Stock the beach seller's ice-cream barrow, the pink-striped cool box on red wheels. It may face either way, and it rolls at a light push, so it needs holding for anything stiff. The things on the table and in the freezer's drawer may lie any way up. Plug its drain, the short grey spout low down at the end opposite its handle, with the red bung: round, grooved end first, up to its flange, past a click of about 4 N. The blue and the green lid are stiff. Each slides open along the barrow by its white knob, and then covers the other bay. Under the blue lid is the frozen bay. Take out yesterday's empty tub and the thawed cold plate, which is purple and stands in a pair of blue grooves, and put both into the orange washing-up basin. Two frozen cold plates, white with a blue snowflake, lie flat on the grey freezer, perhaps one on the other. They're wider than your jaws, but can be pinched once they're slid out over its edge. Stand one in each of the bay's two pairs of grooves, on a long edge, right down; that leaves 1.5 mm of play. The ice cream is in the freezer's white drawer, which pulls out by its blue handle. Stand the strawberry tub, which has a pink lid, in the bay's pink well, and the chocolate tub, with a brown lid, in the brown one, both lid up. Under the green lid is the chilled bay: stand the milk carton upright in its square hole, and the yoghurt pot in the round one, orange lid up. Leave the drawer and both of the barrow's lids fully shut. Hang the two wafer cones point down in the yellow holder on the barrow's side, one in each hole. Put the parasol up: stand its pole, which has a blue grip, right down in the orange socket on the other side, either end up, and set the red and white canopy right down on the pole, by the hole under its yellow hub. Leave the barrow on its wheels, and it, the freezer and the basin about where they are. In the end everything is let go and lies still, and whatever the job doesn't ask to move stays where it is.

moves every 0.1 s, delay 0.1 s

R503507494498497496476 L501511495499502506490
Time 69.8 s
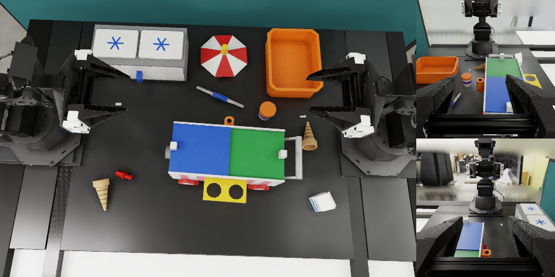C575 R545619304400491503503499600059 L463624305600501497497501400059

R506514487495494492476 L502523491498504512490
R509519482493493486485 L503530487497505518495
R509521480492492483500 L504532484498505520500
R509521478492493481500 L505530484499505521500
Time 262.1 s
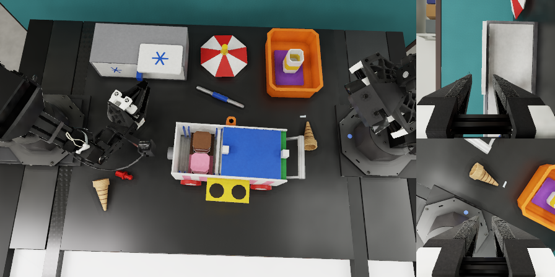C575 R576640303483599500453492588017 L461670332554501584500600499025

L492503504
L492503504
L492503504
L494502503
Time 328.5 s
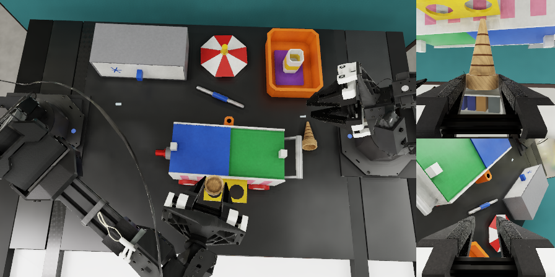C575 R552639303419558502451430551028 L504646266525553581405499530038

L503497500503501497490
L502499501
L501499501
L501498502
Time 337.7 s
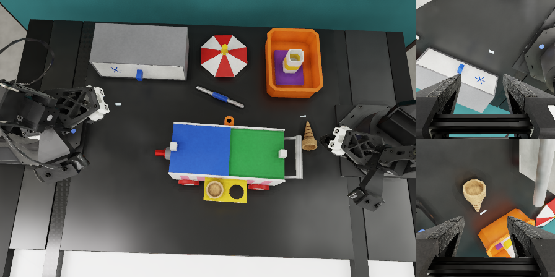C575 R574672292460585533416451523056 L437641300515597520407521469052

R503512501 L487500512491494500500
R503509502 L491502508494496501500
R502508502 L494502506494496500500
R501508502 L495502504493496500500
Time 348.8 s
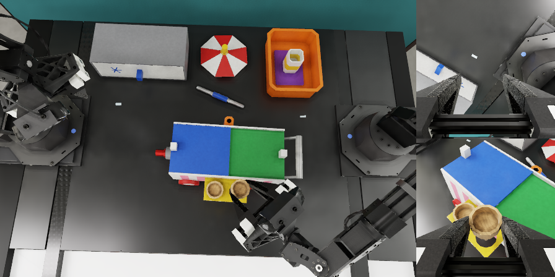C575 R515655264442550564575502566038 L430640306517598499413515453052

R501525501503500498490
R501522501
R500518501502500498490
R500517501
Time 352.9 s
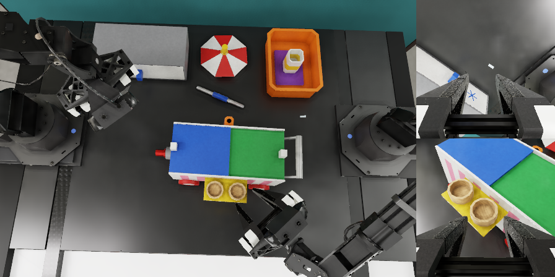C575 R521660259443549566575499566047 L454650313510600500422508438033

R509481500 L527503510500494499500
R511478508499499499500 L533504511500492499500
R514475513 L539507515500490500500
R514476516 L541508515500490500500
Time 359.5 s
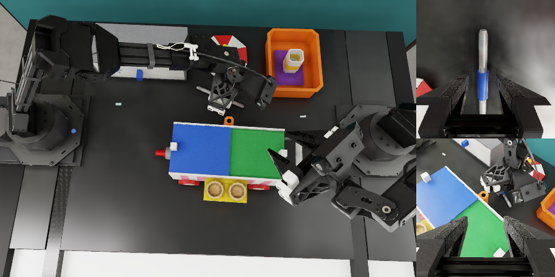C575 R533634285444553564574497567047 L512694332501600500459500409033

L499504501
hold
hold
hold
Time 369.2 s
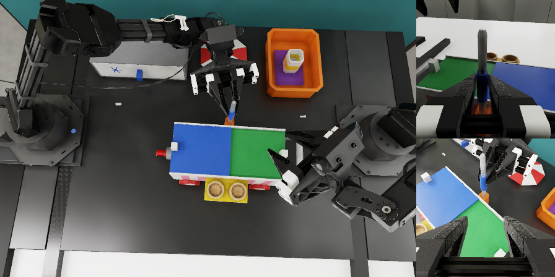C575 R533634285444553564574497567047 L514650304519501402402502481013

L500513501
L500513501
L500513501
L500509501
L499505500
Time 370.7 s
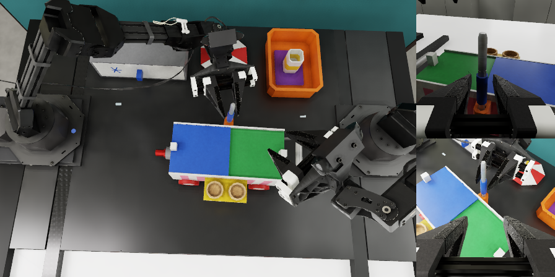C575 R533634285444553564574497567047 L514654304519500402402499481027

hold
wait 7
L498499512
L496499524501500500500
L496500533507497503500
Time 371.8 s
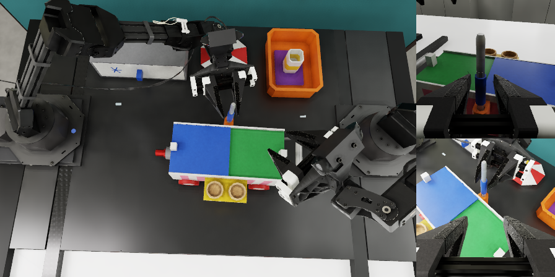C575 R533634285444553564574497567047 L513653305518500402402500482027

L496502536513494506500
L496500539517491507500
L495493542520490506500
L497490531514492503500
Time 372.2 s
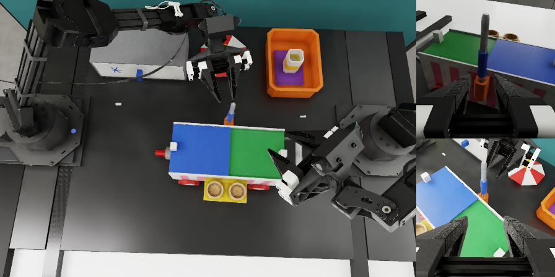C575 R533634285444553564574497567047 L511656318524518405404494474027

L497490533514491502500
L497491536515490503500
L497490533513491502500
L496491538514491502508
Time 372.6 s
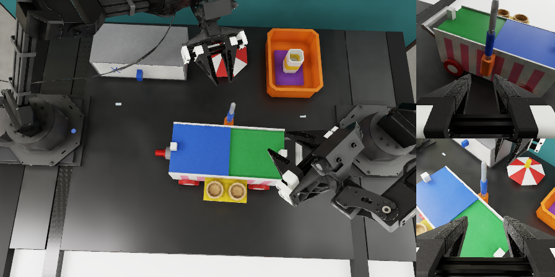C575 R533634285444553564574497567047 L510655328532533411407494464027

L496491541515490503508
L497492537513490503505
L497492539513489503500
L497493542515488503500
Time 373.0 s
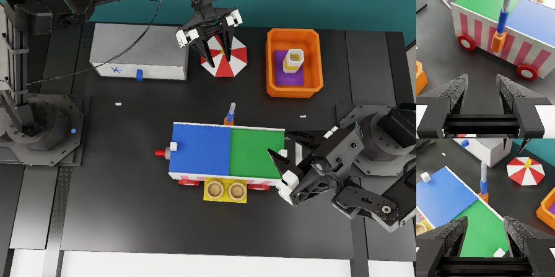C575 R533634285444553564574497567047 L508655342538549422412494453035

L498493537513490503500
L497494539514489503500
L497497541515489504500
L498496536513490503500
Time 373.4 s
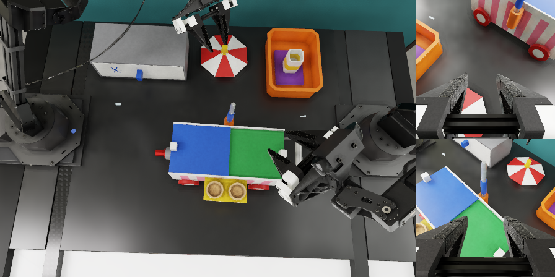C575 R533634285444553564574497567047 L507657354543563435418497443035

L498501538514490505500
L499505540515488507500
L500503531512491505500
L501512527512492506500
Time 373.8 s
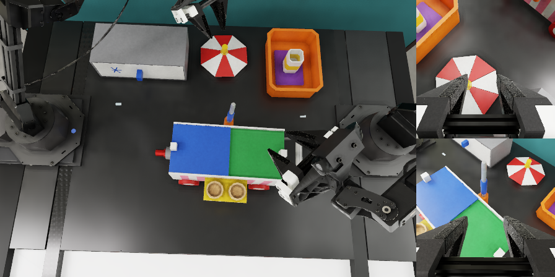C575 R533634285444553564574497567047 L506658363543573448424499435035

L502519525512492508500
L503519521510493507500
L504520513507496506500
L506519506506497505500
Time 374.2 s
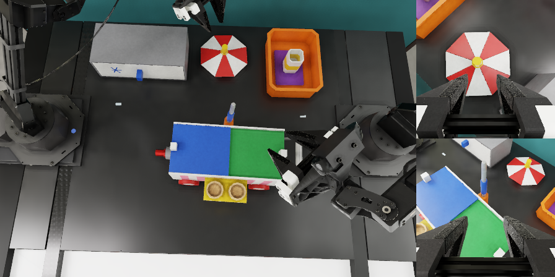C575 R533634285444553564574497567047 L506664370540582459429500430035

L506518503505498505500
L506514502504499504500
L505511501503499503500
L505510501
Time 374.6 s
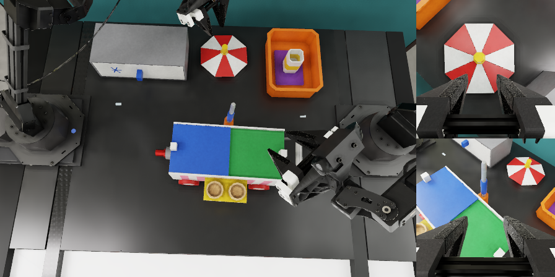C575 R533634285444553564574497567047 L506669370536586463429499429035

L505510500
L506510499
L504512499
L504511498
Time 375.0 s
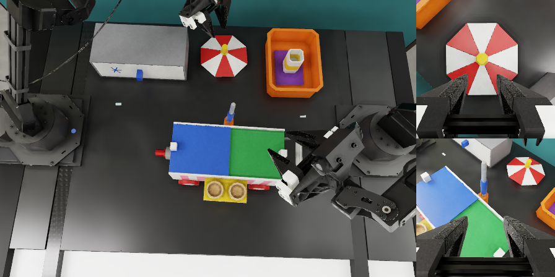C575 R533634285444553564574497567047 L508671370537586464430501429035

L502509499
L501507499
L501506499
L501506499
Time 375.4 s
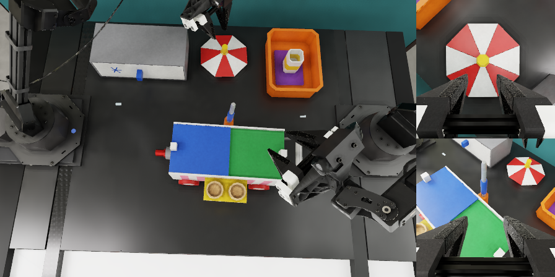C575 R533634285444553564574497567047 L508672370537586465430501429035

L501505499
L500504500
L500504499
L500502500
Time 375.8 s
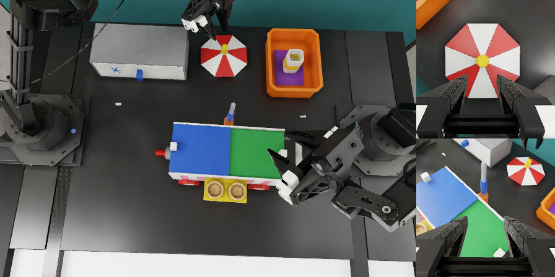C575 R533634285444553564574497567047 L509673370536586465430500429035

hold
hold
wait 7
L503509497500500501500
L505516493
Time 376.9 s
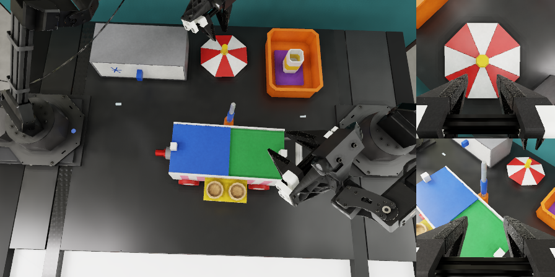C575 R533634285444553564574497567047 L509674370536586465430500428035

L506516493
L505514493
L505512494
L504511495
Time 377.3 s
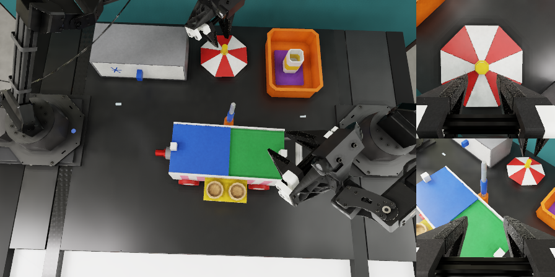C575 R533634285444553564574497567047 L511679367535587465430499428035

L504510496
L504508496
L502506496
L503505497
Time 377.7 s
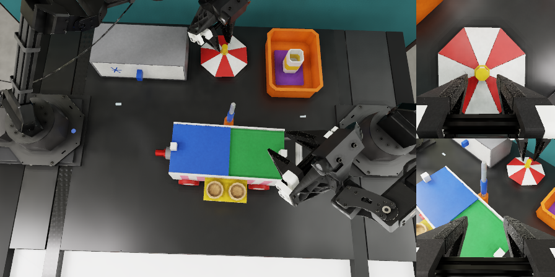C575 R533634285444553564574497567047 L512682366535587465430499428035

L504505497
L504505497
L504502498
L503499499
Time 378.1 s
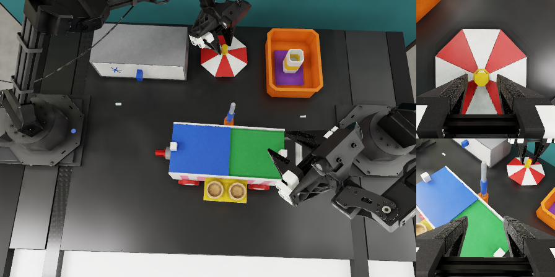C575 R533634285444553564574497567047 L512684365535587464430498428035

L502498500
L502497500
L502497500
L502497500
L501497500
L501497500
L501498501
L501498501
L501497501
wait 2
L500499501501500499464
L500499501501500499464
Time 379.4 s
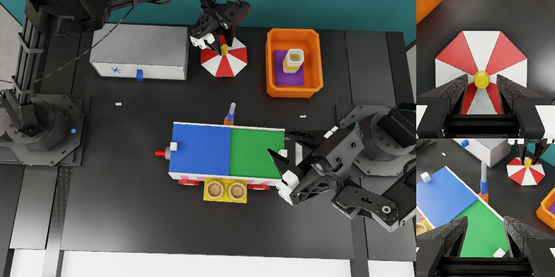C575 R533634285444553564574497567047 L513684365535587465430499429022

L500499500500499500478
L499499499500500500485
L498499499500500500485
L499500499500500500485
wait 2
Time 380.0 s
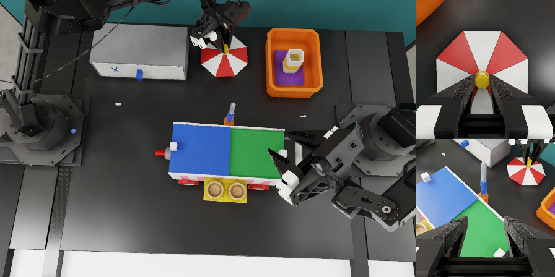C575 R533634285444553564574497567047 L513684366536587465430500428016

hold
hold
hold
hold
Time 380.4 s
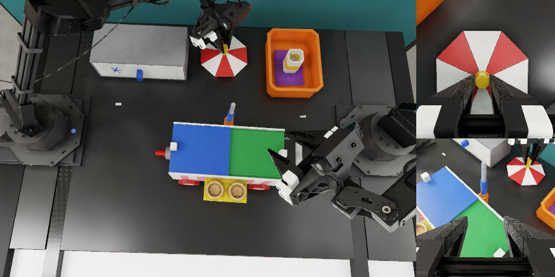C575 R533634285444553564574497567047 L513684365536587465430500428016

L500485500
L499471499
L500450497
L503435497
L503427492
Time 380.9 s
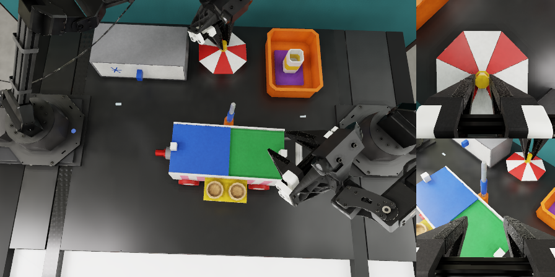C575 R533634285444553564574497567047 L512673364534587464430498429016

L503427487
L503429480501501499490
L503431476
L502434468
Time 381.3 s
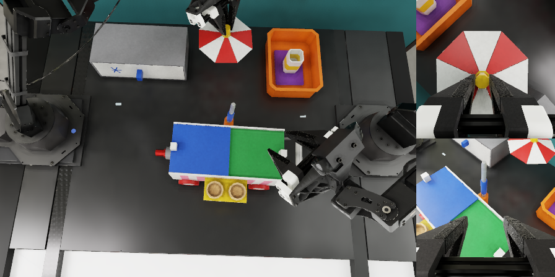C575 R533634285444553564574497567047 L513650358533587464429498429016

L502437464
L502441458501501498490
L502446455
L501452450
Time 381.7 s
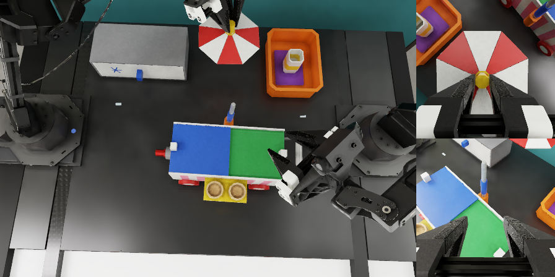C575 R533634285444553564574497567047 L513631344533587464429498430016

L502457446501501498490
L502466450
L502475456
L502480462
